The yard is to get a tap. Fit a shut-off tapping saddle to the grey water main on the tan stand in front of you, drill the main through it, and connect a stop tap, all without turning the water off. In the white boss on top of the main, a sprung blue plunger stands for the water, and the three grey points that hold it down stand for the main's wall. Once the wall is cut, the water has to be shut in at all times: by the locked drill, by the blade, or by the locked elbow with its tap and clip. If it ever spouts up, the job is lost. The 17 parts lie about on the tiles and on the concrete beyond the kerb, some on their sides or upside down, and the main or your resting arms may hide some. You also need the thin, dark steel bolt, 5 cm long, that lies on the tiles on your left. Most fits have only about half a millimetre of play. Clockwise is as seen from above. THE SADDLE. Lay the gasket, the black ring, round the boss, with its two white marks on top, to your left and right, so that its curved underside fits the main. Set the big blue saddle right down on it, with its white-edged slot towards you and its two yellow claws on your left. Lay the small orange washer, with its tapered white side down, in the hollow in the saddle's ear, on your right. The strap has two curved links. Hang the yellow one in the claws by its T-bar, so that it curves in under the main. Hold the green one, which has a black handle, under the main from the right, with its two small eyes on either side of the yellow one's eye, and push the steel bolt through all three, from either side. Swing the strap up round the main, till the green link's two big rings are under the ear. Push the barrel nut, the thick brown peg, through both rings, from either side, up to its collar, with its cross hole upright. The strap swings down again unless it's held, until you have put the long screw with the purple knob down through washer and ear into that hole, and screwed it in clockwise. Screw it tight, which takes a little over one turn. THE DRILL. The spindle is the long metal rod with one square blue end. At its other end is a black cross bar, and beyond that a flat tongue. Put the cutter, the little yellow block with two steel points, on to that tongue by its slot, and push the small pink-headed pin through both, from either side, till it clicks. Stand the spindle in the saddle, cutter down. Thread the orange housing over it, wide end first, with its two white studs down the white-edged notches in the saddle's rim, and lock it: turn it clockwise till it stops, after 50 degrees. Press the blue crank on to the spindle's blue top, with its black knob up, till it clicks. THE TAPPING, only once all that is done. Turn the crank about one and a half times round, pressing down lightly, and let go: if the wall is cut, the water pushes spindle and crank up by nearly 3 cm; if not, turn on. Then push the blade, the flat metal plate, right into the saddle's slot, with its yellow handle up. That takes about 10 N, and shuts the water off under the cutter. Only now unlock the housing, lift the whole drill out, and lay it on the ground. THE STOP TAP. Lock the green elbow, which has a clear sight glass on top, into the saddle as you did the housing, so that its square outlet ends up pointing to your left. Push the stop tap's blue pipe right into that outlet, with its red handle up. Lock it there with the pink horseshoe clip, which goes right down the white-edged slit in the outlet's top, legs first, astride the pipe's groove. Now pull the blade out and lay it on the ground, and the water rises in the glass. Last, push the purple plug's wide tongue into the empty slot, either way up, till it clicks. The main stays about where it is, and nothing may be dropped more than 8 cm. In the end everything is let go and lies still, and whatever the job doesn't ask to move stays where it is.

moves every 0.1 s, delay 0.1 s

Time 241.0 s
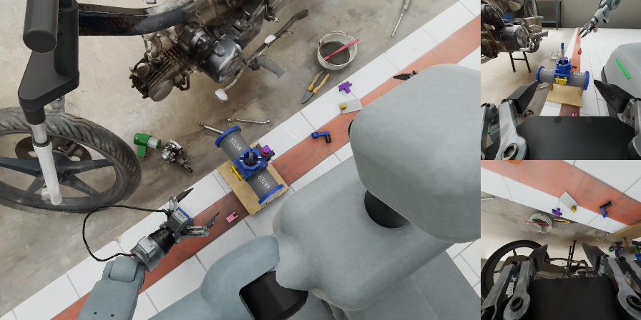C575 R618787390447573543446511416071e681651325 L476771296563533570575498434101e434666200

R553547512498508500500e478519560
R551547511498507500500e466524573
R546544507497505500500
R534534502496502497500
R526522502498502498500
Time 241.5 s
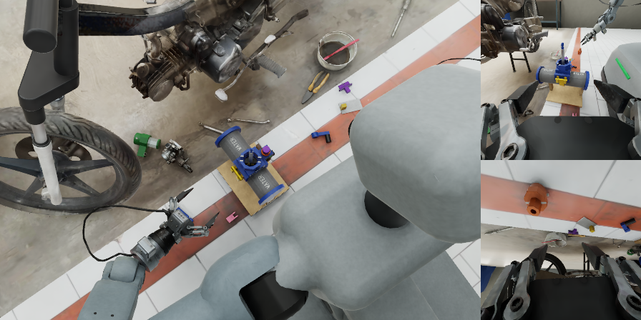C575 R639808397452574547435506424071e670662351 L476771296563533570575498434101e434666200

R513511501501501502500
R519518504502502503500e511528477
R530529507501503504500e511543471
R543539510500506504500e508556468
R558544512500508503500e504565464
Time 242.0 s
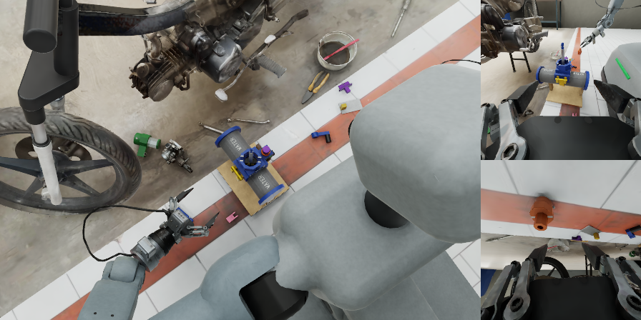C575 R643817399449573547434502425071e670672349 L476771296563533570575498434101e434666200

R551529507501507500500e502543474
R533511503500504496500
R500500500500500500500
R500500500500500500500
R495495507
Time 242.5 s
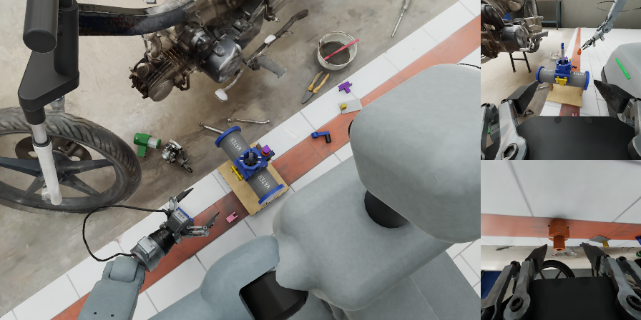C575 R652824402449571549431500428071e671684343 L476771296563533570575498434101e434666200

R505504499
hold
hold
hold
hold
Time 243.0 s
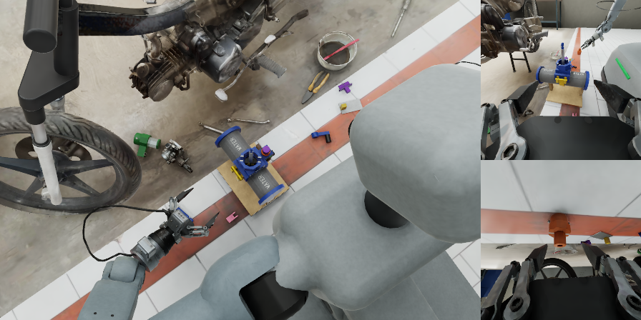C575 R652824403449570550430500429071e671685343 L476771296563533570575498434101e434666200

R502506501500507500500
R504513501500513499500
R501517497499514500500
R499516498499513500500
R500510500499508500500
R496507502499503500500e502507490
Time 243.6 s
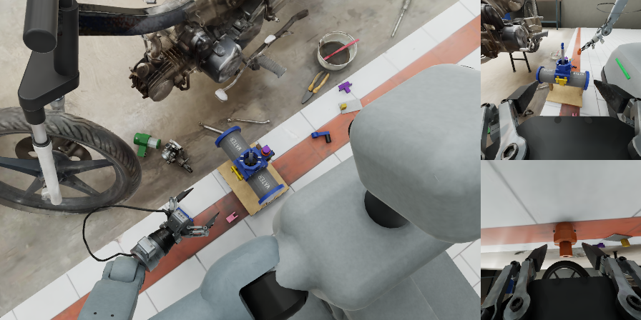C575 R654830404461571559417500444071e671688341 L476771296563533570575498434101e434666200

R497506506500502500500e502508489
R499504507
R500504504
R499504504
R497504505
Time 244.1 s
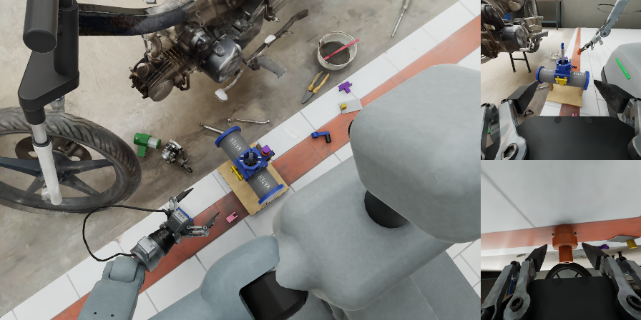C575 R653833405463571559415500447071e671691338 L476771296563533570575498434101e434666200

R497503505
R498502504500500500492e501505492
R498502502500500500492e502505490
R501501502501500500460
R501500501500500500460
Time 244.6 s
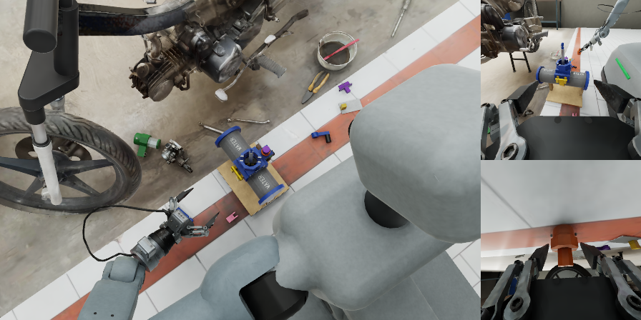C575 R652834407463571559415500447060e671694336 L476771296563533570575498434101e434666200

R501500500500500500460
R500499500500500500460
R500499500500500500460
R500499500500500500460
hold
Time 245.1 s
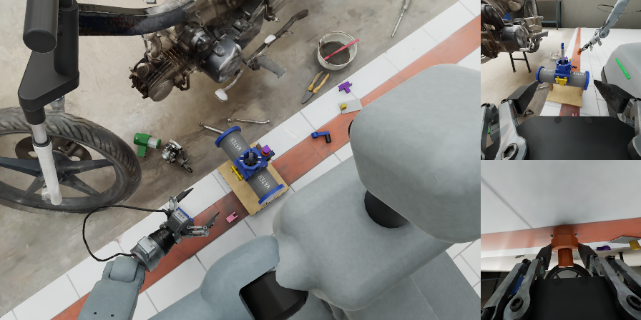C575 R652834407463571559415500447050e671693336 L476771296563533570575498434101e434666200

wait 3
R501488499
R502477497
R499468489501496498490
R494467479501493497490
R476467467500483494490
R461467461500475491490e499452519
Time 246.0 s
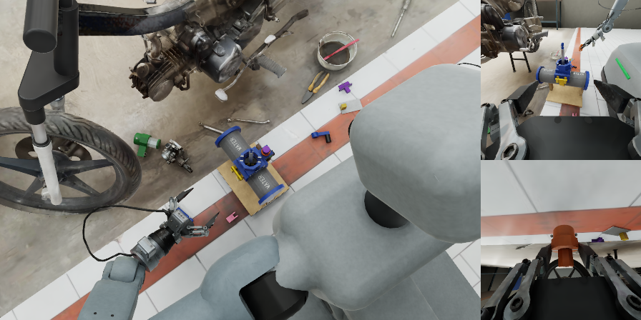C575 R652821403462572558420505441050e674677341 L476771296563533570575498434101e434666200

R453466462500474491490e494451521
R452466462499474492490
R452466462498474493490
R452465464498474493490
R451466464497474494490
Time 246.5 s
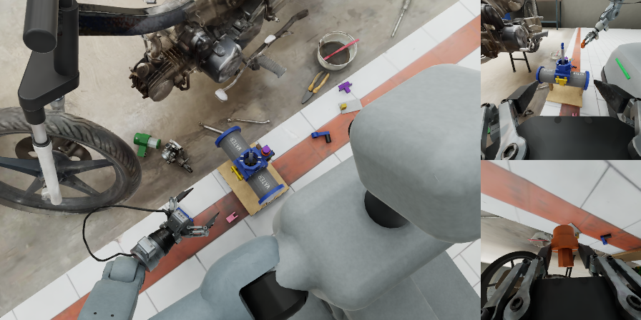C575 R630803385452579537458517411050e669653352 L476771296563533570575498434101e434666200

R450467466496475494490e474457522
R449467469496475495490e472460520
R446467468495474497490
R446469467495474497490
R446469471495474498490
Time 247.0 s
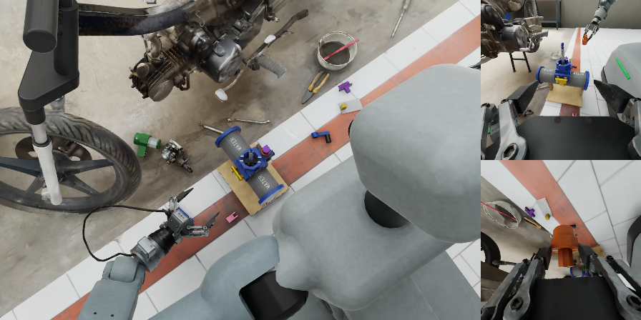C575 R607787368450586508504512401050e657633361 L476771296563533570575498434101e434666200

R444470473495474499490
R444472475495475499490
R442473475494475500490e479490512
R441474475494474501490e476496517
R441477476494474502490
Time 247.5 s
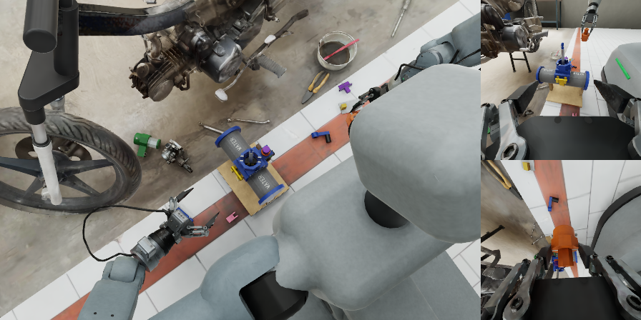C575 R580773353457587477548501412050e646624366 L476771296563533570575498434101e434666200

R441478476494475502490
R441481478494475502490
R440483480494474503490
R439485480494475503490
R439486480494475503490
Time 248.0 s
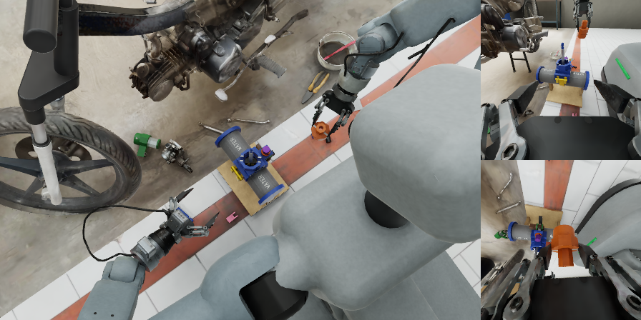C575 R552763340471582450582493443050e623625378 L476771296563533570575498434101e434666200

R439488481494475504490
R439490483494476504490
R445493486495480504490
R449495489496482504490
R455496492495486503490
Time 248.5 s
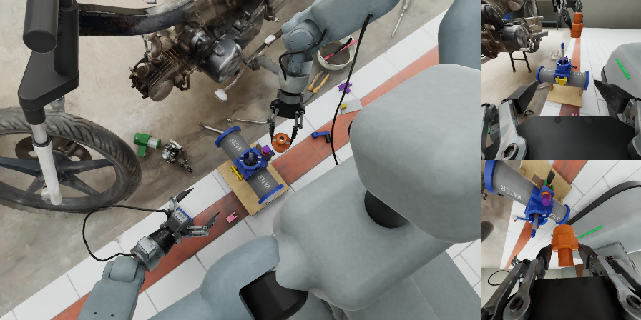C575 R524757329492574433598494482050e588631384 L476771296563533570575498434101e434666200

R455496493495489503490e468531502
R462497498496495502490e485532505
R464497500496501502490
R479498502498502501490
R493500503e501506501
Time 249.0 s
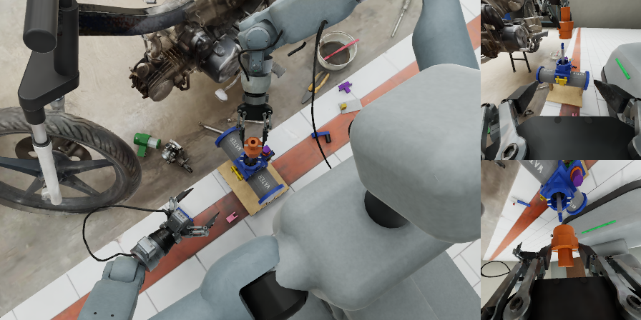C575 R506755326498568426600496494050e575642385 L476771296563533570575498434101e434666200

R500500502e504504502
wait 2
R500500502
R500501502
hold
R502505505501501500490
R503510508502501501490
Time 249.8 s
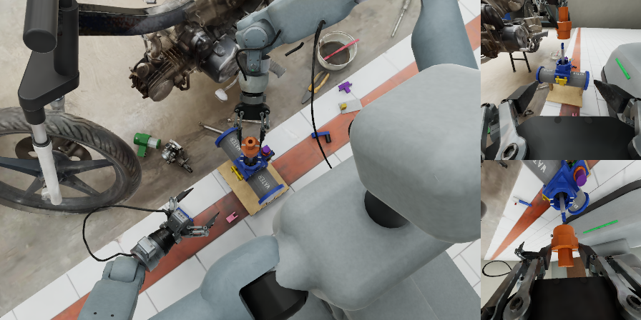C575 R505755326498568426600496494050e575644385 L476771296563533570575498434101e434666200

R503516507
R502517502e506520504
R501518500e506523505
R499517499
R499517500
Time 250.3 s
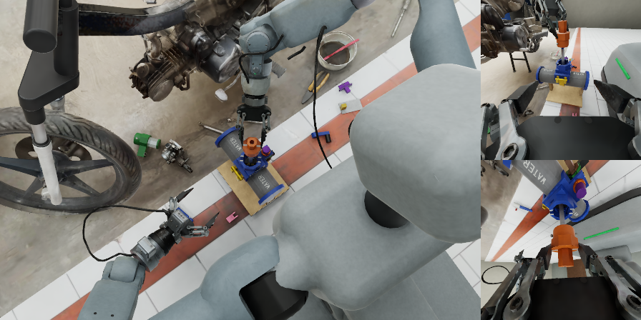C575 R506763328497569428600497493050e577651387 L476771296563533570575498434101e434666200

R500517500
R501515499e502517501
R501513499e504517502
R499510498
R499509499
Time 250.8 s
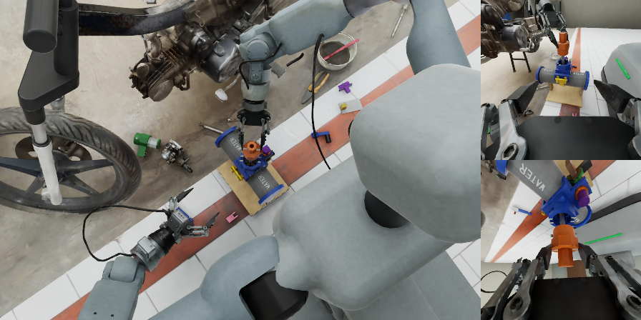C575 R506770328497569428600497493050e576658387 L476771296563533570575498434101e434666200

R499509497
R499508496
R500505497
R500505498
R499506498e501508500
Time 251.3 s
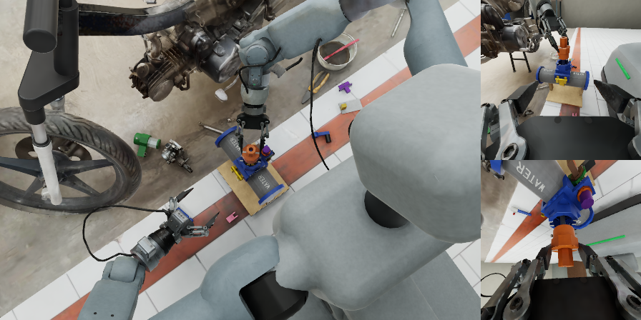C575 R506773326497569427600497493050e575660387 L476771296563533570575498434101e434666200

R500506498e502508500
R500505499
R500506501
R500506501
R500504501
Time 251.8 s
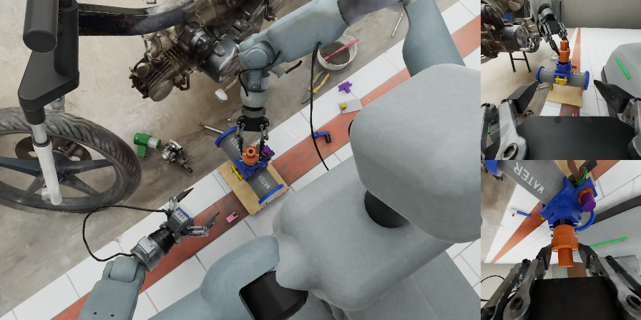C575 R506776326497569428600497493050e576663387 L476771296563533570575498434101e434666200

hold
hold
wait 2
R500502500
R500504500
R500505500
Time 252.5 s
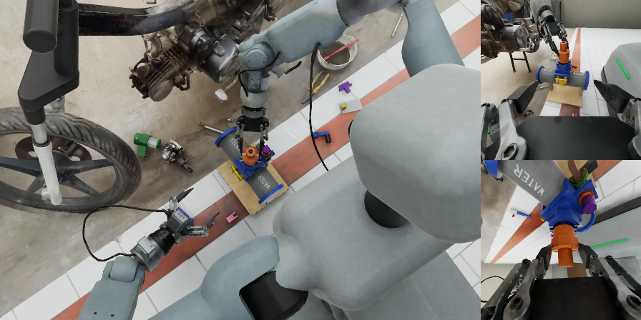C575 R505777326497569428600497493050e575664387 L476771296563533570575498434101e434666200

R500506500
R500506500
R500505500
R500503500
hold
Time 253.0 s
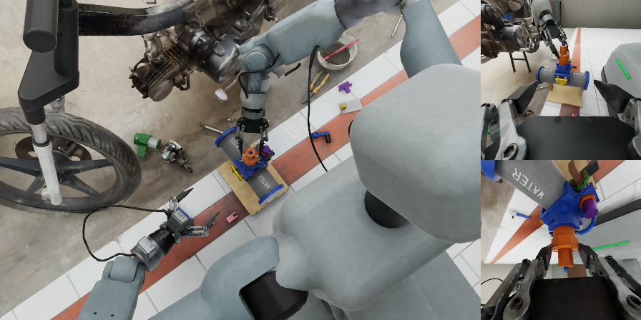C575 R506780326497569428600497493050e574666386 L476771296563533570575498434101e434666200

hold
hold
R500503500
R500507500
R500508500
R500507500
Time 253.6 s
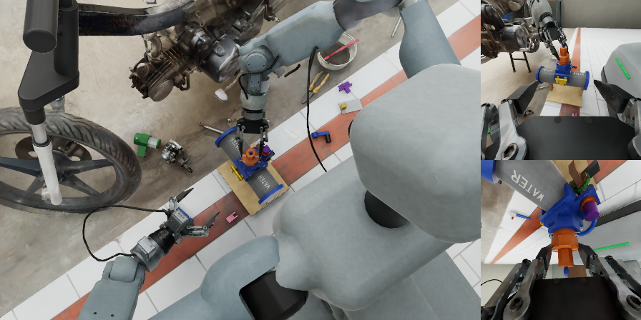C575 R506781326497569428600497493050e574667386 L476771296563533570575498434101e434666200

R500505500
R500505500
R500506500
R500506500
R500503500
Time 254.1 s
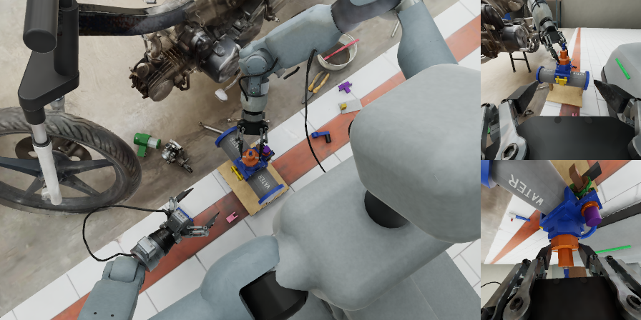C575 R506784326497569427600497493050e574669386 L476771296563533570575498434101e434666200

R500502500
R500502500
R500502500
R500502500
R500502500
R500502500
R500502500
R500502500
R500502500
R500502500
R500502500
R500502500
R499502500501508499490
R499502500501516499490
R499501500501519499490
R500501501501519499490e520488505
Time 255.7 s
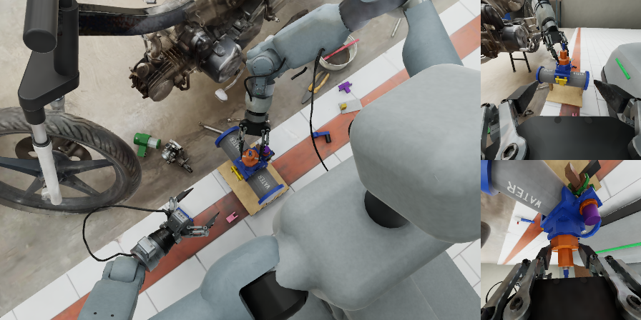C575 R505784326487569429598497480050e579668387 L476771296563533570575498434101e434666200

R499501501501519500490e517487504
R500501501501519499490
R500501501501519499490
R500501501501519499490
R500501501500519499490e516494501
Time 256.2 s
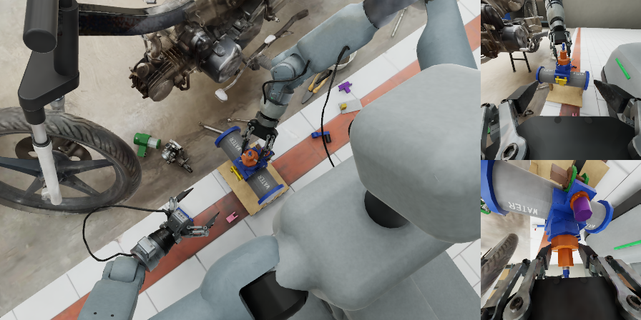C575 R504784326465570438586496448050e590664389 L476771296563533570575498434101e434666200

R499501501500519500490e512494501
R501502501501518499490
R501501502501519499490
R501501502501519499490
R501502501501519499490e509502500
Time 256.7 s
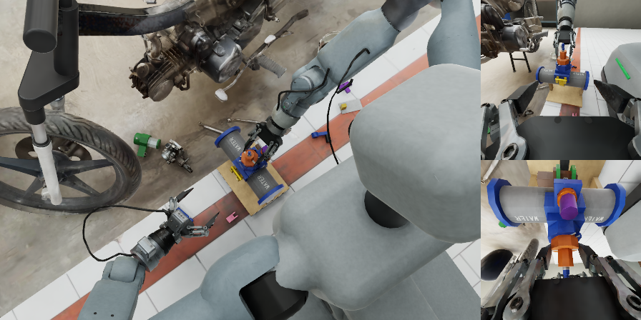C575 R504784326447570453564496423050e598663390 L476771296563533570575498434101e434666200

R500502501501511499490e501499500
R502501501
hold
hold
hold
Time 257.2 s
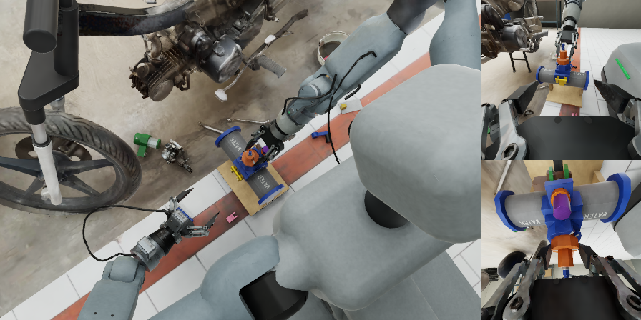C575 R504784327442571460554497416051e600664390 L476771296563533570575498434101e434666200

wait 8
R500501501500501500522
R500501501500501500522
R500501501500500500519
R500500501499500500506
hold
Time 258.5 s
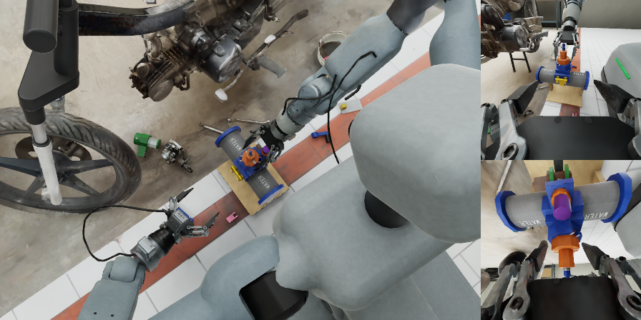C575 R504785327442571461553497415071e600664390 L476771296563533570575498434101e434666200

hold
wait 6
R508491504
R515482508501500500500
R522490512502501498488
R525501512502502496488e514486499
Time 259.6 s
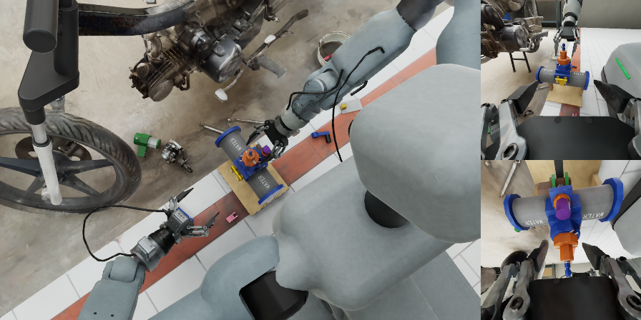C575 R507781330441571461552497415070e605661389 L476771296563533570575498434101e434666200

R528514513502503495492e509493499
R528521514503504495500
R530526515503505494500
R532528517503505493500
R535531519503506492500
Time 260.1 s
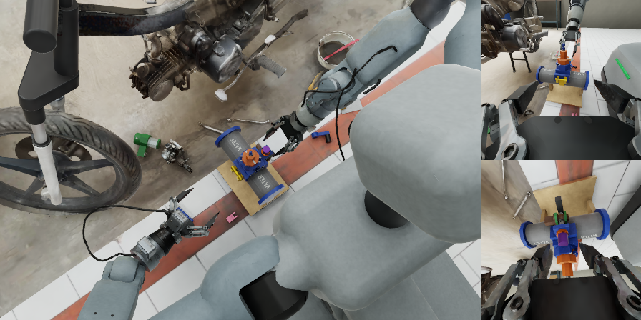C575 R521789337445578468546496411060e611659389 L476771296563533570575498434101e434666200

R537533521503507492500
R542536522503507492500
R545538524504507491500e500507500
R548540525504507490500e497507500
R548539525504507491500
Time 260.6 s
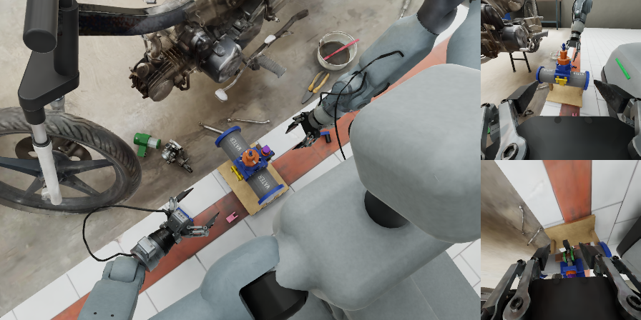C575 R540806349454586480534496406060e614663388 L476771296563533570575498434101e434666200

R550538526504508491500
R551537525504508491500
R547534523503506492500e495511500
R545531521503506493500e491510501
R542527520503504493500
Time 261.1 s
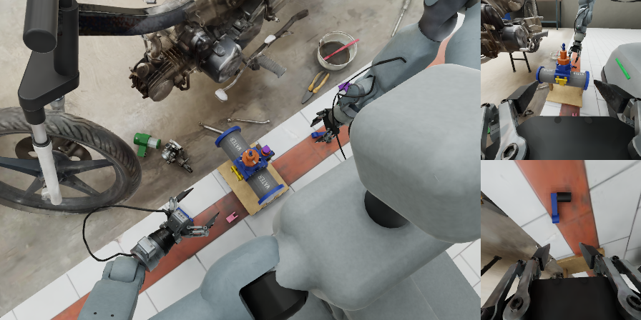C575 R563824361464593490521498402060e615668387 L476771296563533570575498434101e434666200

R542526518502504493500
R524515511502503496500
R510505504
Re495499501
Re495499501
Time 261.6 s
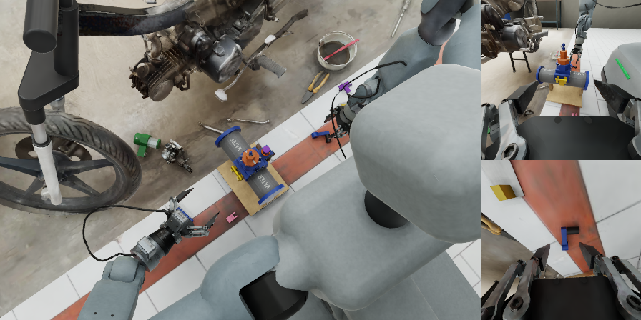C575 R575832367471595495515500401060e615672387 L476771296563533570575498434101e434666200

hold
hold
hold
R497507499499499499473
R495514499499499498473
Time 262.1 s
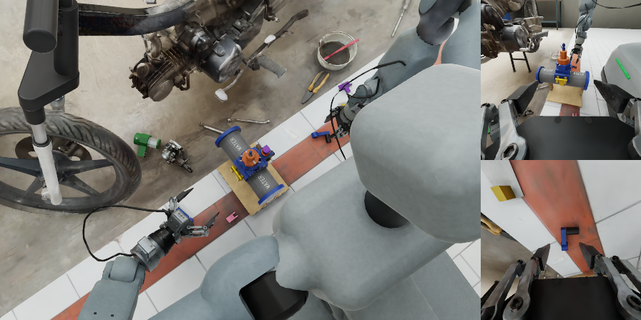C575 R575832367471596495516499401057e613672387 L476771296563533570575498434101e434666200

R495515501500499498481
R497512501500499498495e478509501
R498508500e478505502
R499507501
R501507501
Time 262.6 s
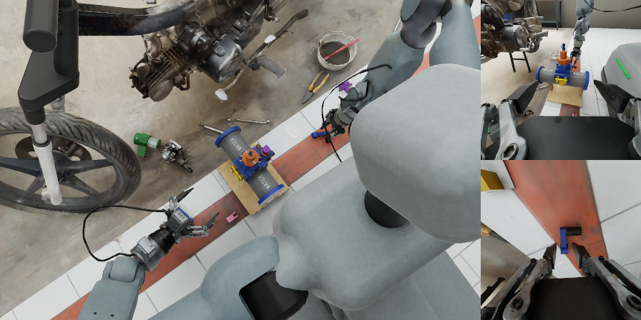C575 R573838366473596494517498401034e605676388 L476771296563533570575498434101e434666200

R500507500
R498507500e485505500
R498506501e483504500
R501505501501499499492
R502504501501500499492
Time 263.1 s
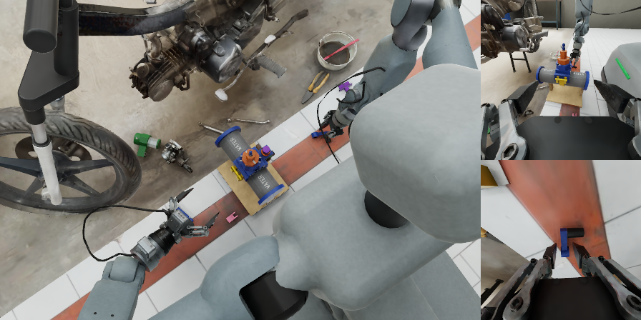C575 R572841366473596494517498401033e600679388 L476771296563533570575498434101e434666200

R501502500500500500469
R501501500500500500473
R500501501500500500484e495500500
R501501500500500500489e495500500
R501501501500500499489
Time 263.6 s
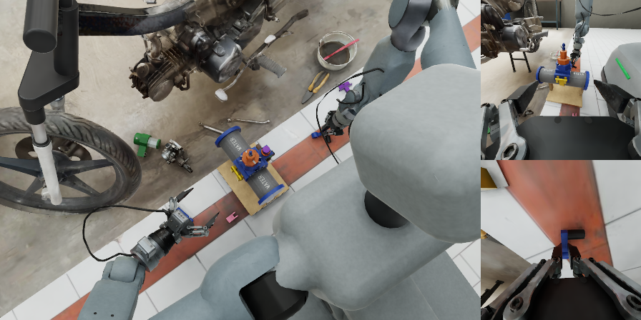C575 R572841366473596494517498401012e599679387 L476771296563533570575498434101e434666200

R501501501500500499489
hold
hold
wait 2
R501489501 L520499515507507508460
R502478501 L540498529513514516460
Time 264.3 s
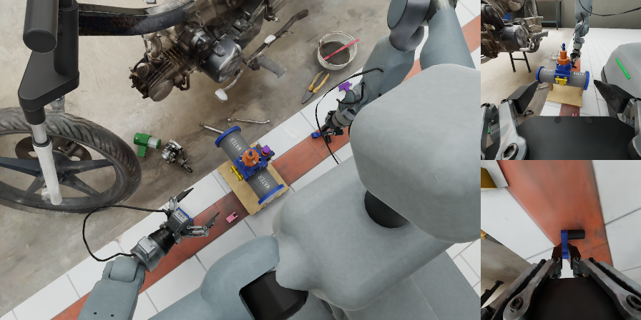C575 R572841366474596494516498401012e599678388 L477771296564534569573500432097e434667201

R502467500499499501490 L552491541517517517468
R504463498498499502490 L552491540517517517487
R496453491493496509490 L549492537517516517500
R487445484488493515490e522459500 L547493534516516516500
R485443484487494517490e528462497 L543494531515514515500e506535508
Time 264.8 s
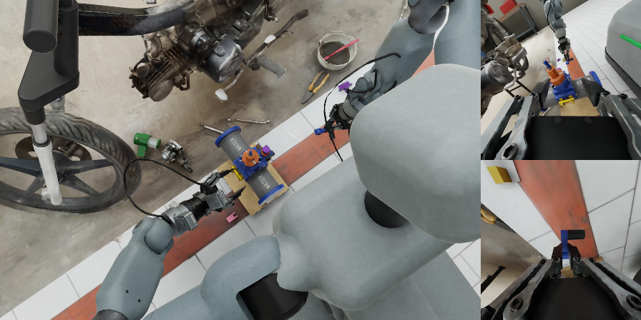C575 R571822363466593485522492403012e606663389 L501772313571540558543541419061e434679205

R484443485487494518490 L540494530514513514500e508536509
R485446485488496518490 L540496527513513514500
R484448486490497519490e551487485 L541497528514514514500
R486453486491498518490e555495482 L543496529515515515500
R484457489491499517490 L543498529515515516500
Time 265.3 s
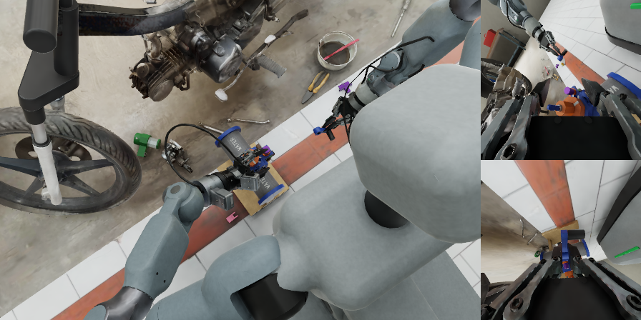C575 R563794353441571462535480409012e624651385 L521772327572548550507567426061e438697213

R489475495496499510490 L544499528514514515500
R497494502e526506488 L542500527513514514500e518540533
Re529509487 L539502525512514514500e519537534
R498499501 L536501526512512513500
R498499500 L533504524511511512500
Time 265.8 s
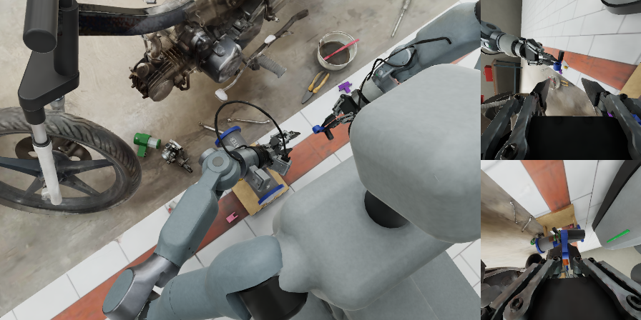C575 R560785351433561458538479410012e639652379 L541773341569557544469579447061e445716229

Re517507491 L533505522510511512500
Re517507491 L519504512506507507500
R498499501 L507500503502502501500
L498503500
L498502499
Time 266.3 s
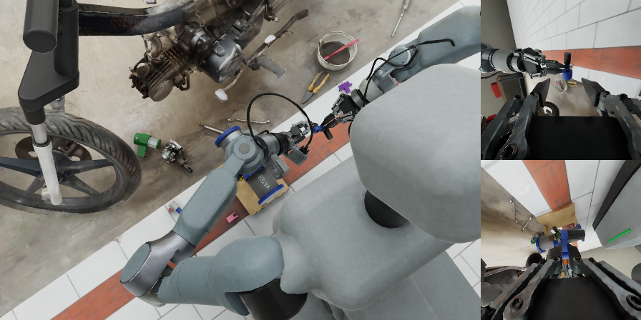C575 R560785352433561458538480410012e643654377 L552774348567560543453580461061e450723241

L499502499
L499502499
L499501499
L499501499
L499501499
L499501499
L499501499
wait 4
L505506503499502502485
L509511505499502503485
L511509508500502503489
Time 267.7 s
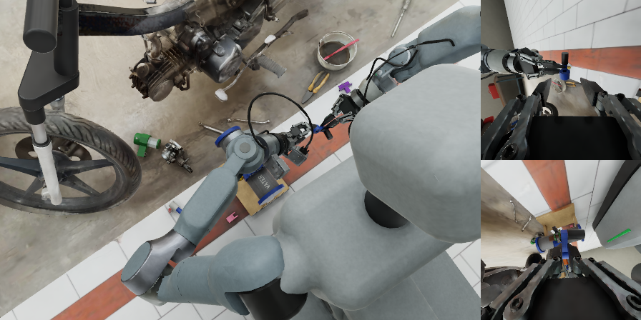C575 R560785351433561457538479410012e643654377 L552776348566562542451578461053e450724242

L508509506499502503500
L505505505
L504504504
L505504504
L506503504
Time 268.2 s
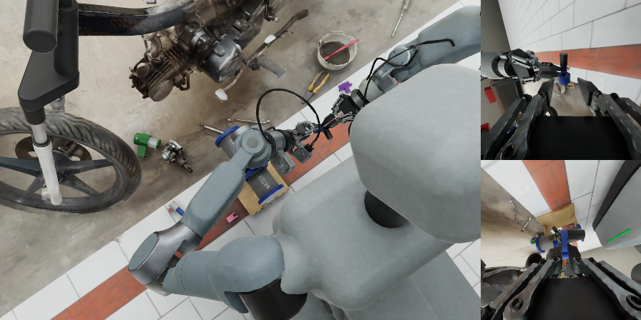C575 R560785351433561457538479410012e643654377 L555780350565565540448576461046e453726247

L505503504
L504504504
L504503503500500500492
L504502503500500500492
L503501502500500500460
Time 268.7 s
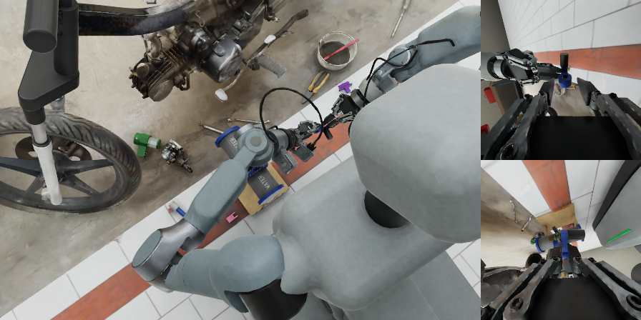C575 R560785351433561457538479410012e643654377 L557782352565565540448576461042e454727248

L501501501500500500460
L500500501500500500472
L500500501500500500477
L500501501500500500477
L500501501500500500477
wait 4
R500500500500500500514
R500500500499500500513
